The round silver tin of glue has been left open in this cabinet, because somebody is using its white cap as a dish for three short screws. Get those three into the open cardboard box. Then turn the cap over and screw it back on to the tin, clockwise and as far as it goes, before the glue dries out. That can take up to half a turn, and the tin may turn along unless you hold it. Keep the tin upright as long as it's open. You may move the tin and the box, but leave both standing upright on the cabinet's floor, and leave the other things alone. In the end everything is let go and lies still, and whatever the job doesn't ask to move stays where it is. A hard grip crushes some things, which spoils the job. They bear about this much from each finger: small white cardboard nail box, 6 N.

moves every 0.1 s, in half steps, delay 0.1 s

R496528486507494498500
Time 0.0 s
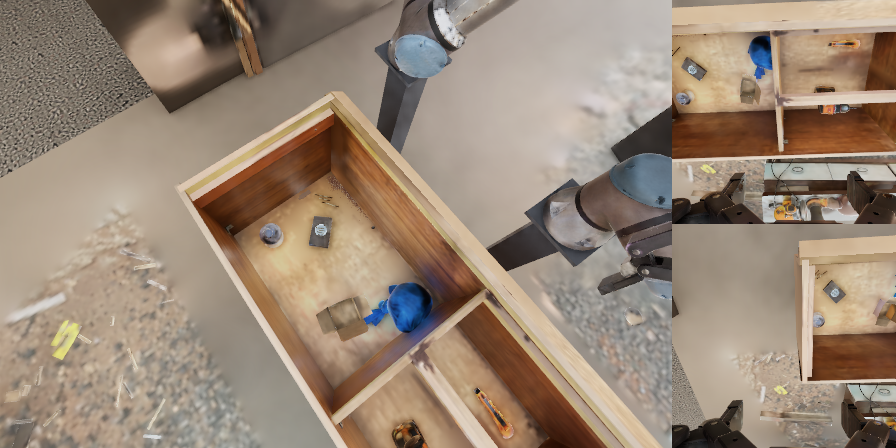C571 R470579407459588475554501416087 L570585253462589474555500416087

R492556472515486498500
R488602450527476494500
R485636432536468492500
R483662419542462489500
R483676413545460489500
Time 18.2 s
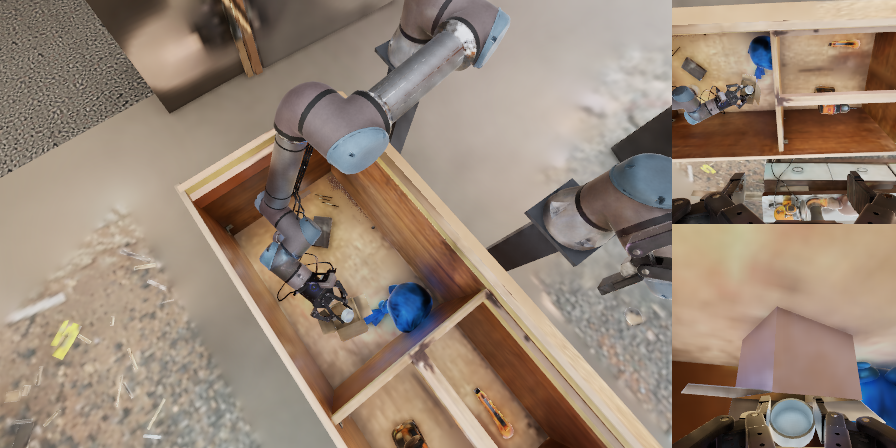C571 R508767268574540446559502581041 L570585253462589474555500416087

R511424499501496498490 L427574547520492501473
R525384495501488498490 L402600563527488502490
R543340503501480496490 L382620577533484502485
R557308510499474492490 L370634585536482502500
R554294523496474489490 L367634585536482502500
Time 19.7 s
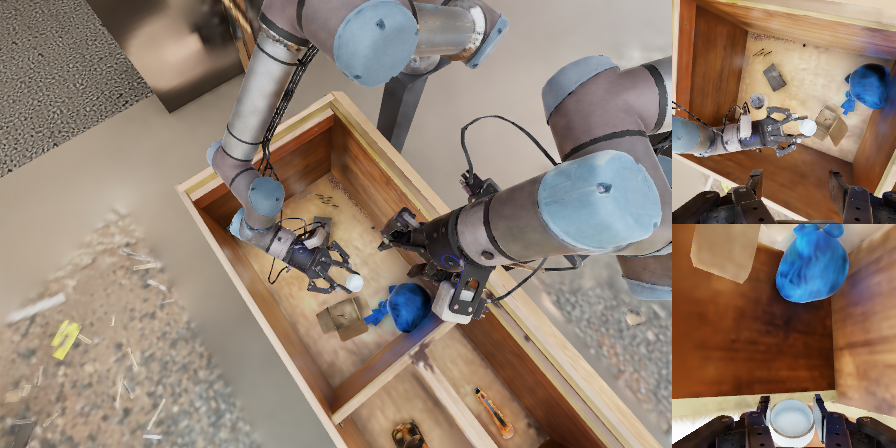C571 R510699284587517455546500589041 L521633284463593506573534441061

R426332579487500475490 L385616574528478498500
R422332578487496475490 L380616576530478497500
R417330579485492474490 L375618576531476498500
R440378556490494481490 L409584556523484498500
R463426534494496489490 L446550535514490499500
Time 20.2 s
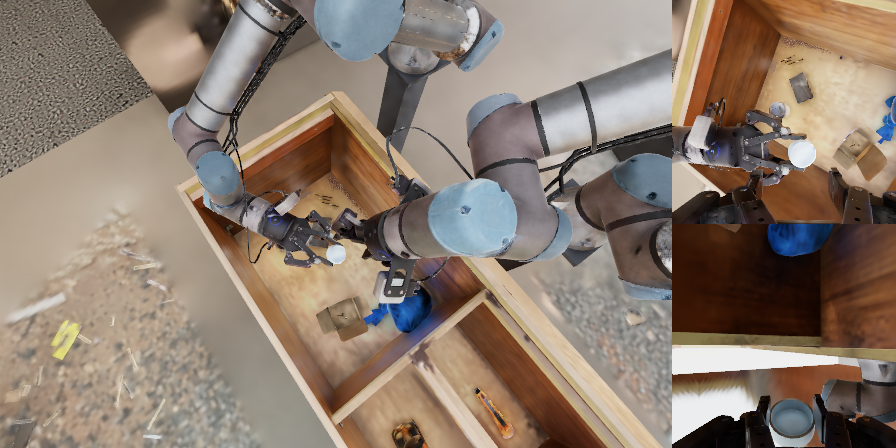C571 R499675296589503455545500589041 L503651295463591516580541456061

R483462517497498495490 L474524517506496500500
R493486505 L489508506
R497494503 L496502502
hold
hold
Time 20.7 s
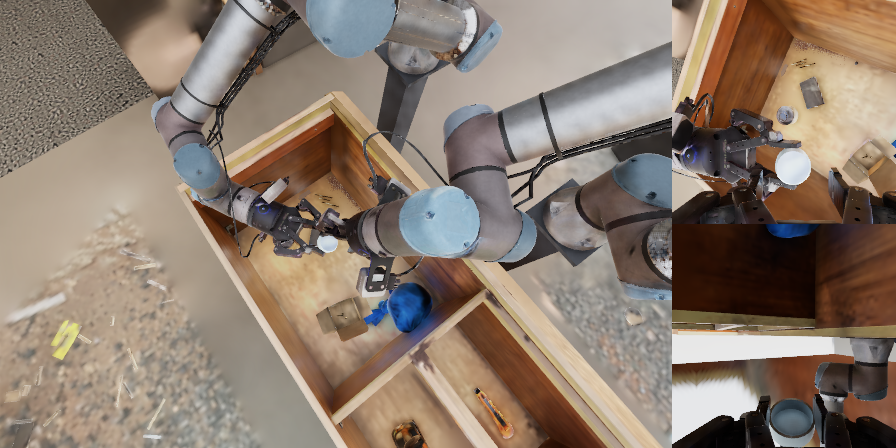C571 R496668299590498456544500590041 L498656298462591519581542460061

hold
L496510502
L492520503
L486534507
L482546511
L475562513
L473574516
L479556511
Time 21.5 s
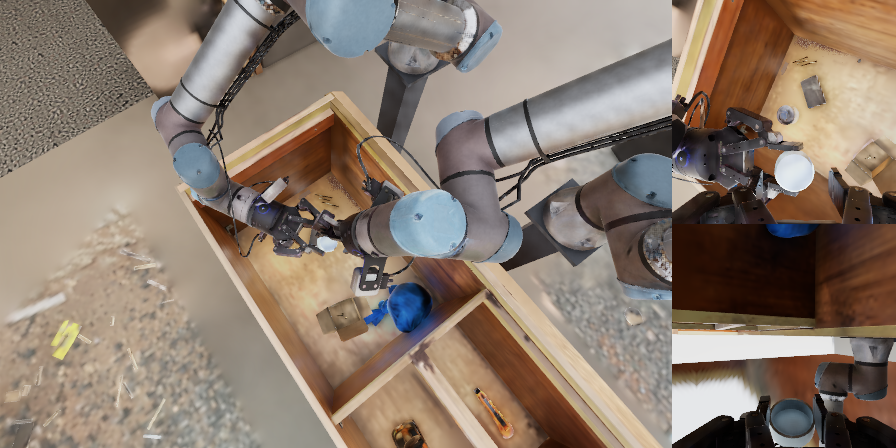C571 R496668299590498456544500590041 L496661299462591519581542459061

L489534506
L495516503
L499506502
L500502500500500500460
L500502500500500500460
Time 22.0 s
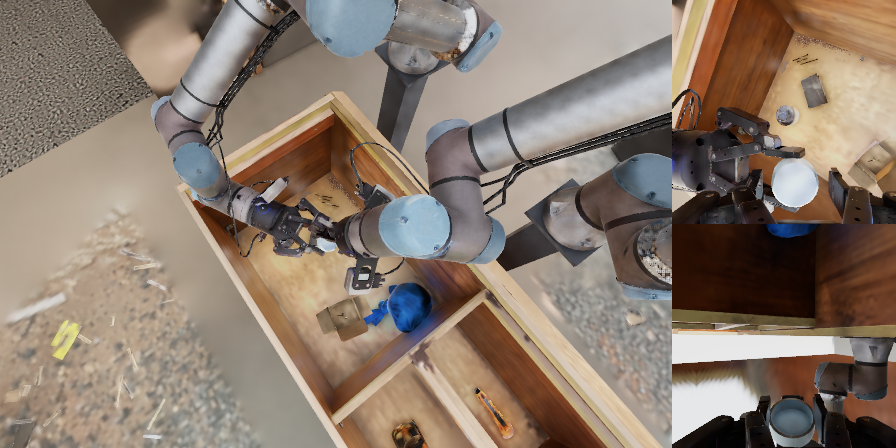C571 R496668299590498456544500590041 L494666300462591519581542459061

L500500500500500500460
hold
L500500500500500500460
L501502498500500500460
L501502498500500500460
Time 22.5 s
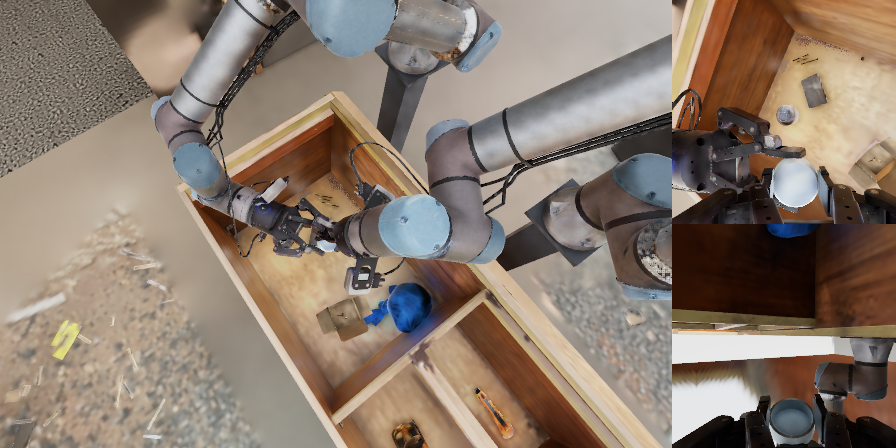C571 R496668299590498456544500590041 L494666300462591519581542459042

L500500500500500500460
R501500498500500500530 L500500500
R501500498500500500530 L500500500
R500500500500500500530
R500500500500500500530
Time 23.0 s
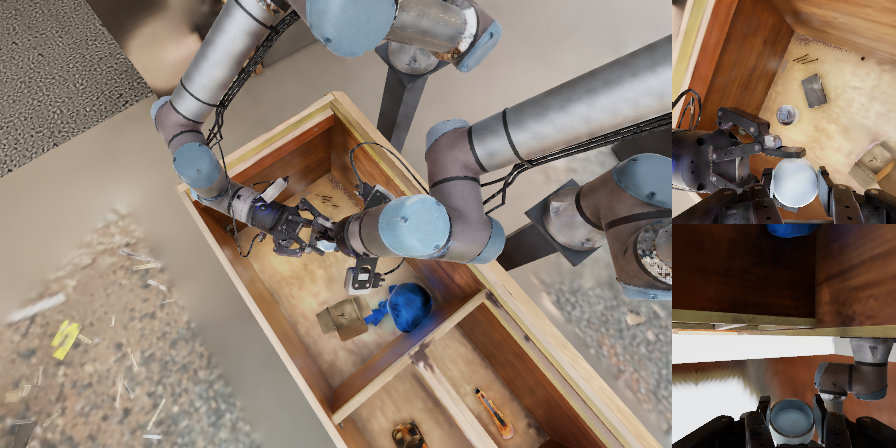C571 R496668299590498456544500590042 L494666300462591519581542459041

R470500513500500500528 L505490497
R440502530500500500513 L510480495
R405470547510498504500 L506542500493502499490
R379440562518496507500 L500602506486504498490
R391414548523496510500 L480658523480506496490
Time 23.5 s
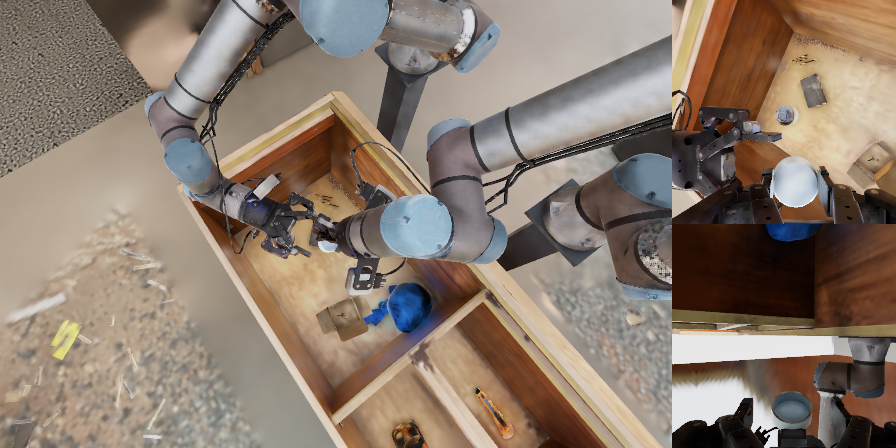C571 R490667302590499456544499590071 L494667300462591518581542459041

R411396531526496512500 L467694538474508493490
R440398508522500514500 L450694554471510491490
R462408488519502514500 L438684568470510489490
R476416479515502516500 L430672574470510489490
R483422474512504516500 L426664579471510488490
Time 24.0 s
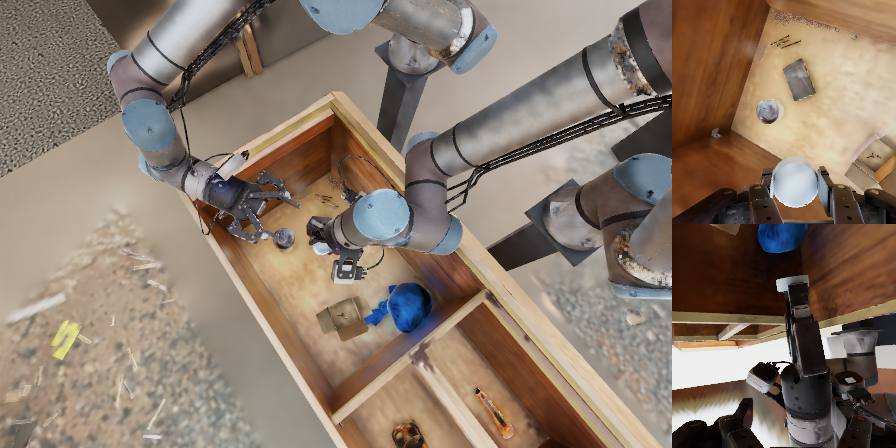C571 R477653305590510458543491590071 L489693305467594507581532451041

R488426474510502516500 L424660577472508486490
R491428474510502516500 L423656576476508485490
R497430479507502517500 L418656572480506480490
R503432481505502518500 L414654568486506477490
R512438489501502520500 L408650560492504472490
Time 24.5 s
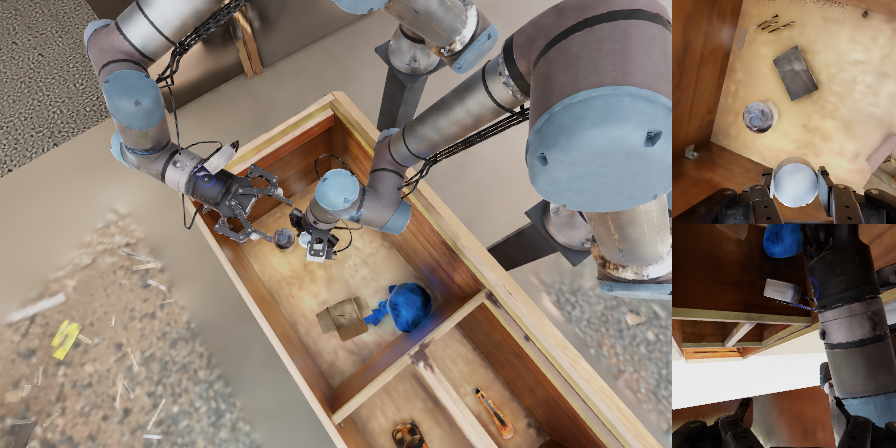C571 R476642302588519457545489589071 L477717317474597496580519443041

R520444496499500520500 L403646553499504470490
R523448501496498520500 L400644548505502467490
R526452504494498519500 L398642547508502467490
R529452507494496519500 L394644545512504468490
R530450508493494520500 L388648546512504468490
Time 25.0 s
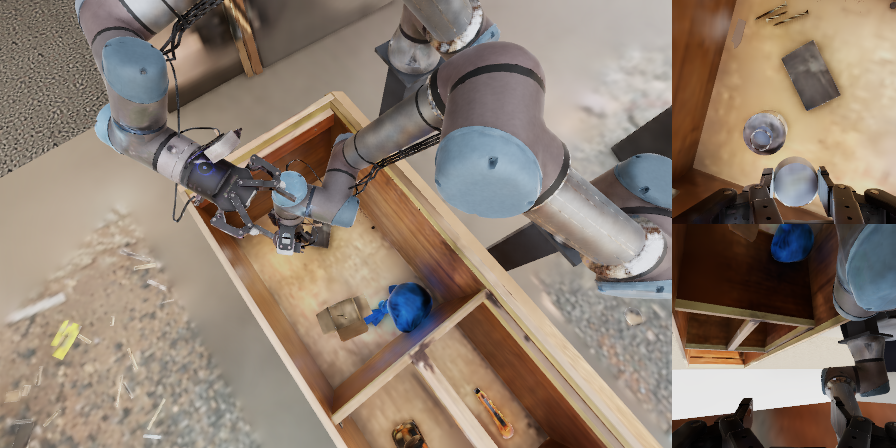C571 R478634301586528457546495589071 L462739325489599496581506442041

R523464507495496514500 L420606534510504477490
R514478505498496509500 L452562519506502487490
R507490504 L479530508502500494490
R503496503 L493510502
hold
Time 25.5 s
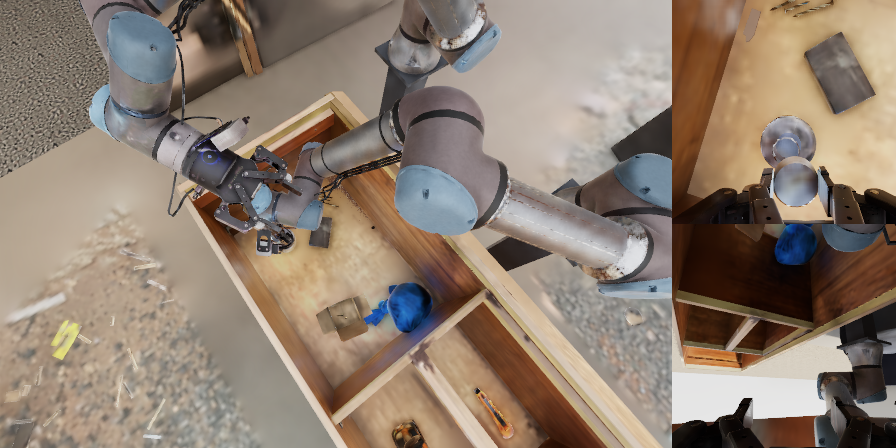C571 R481629302585533458544500590071 L451754329500600500580500441041

hold
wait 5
L500508506500488500490
L502516510500476500490
L502528515500454500490
L504538522500438500490
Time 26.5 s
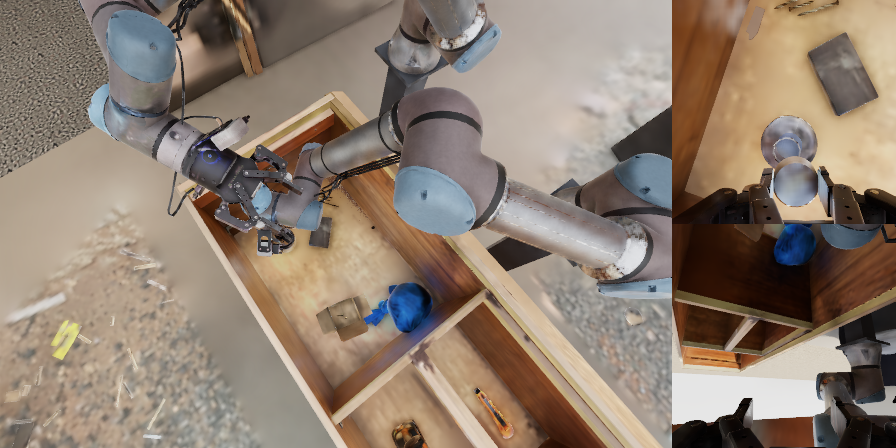C571 R482629302585533459544500590071 L451755330500600500583500445041

L503554524500418500490
L503564524500402500490
L501568517502408501490
L499566510502420501490
L500546506502448501490
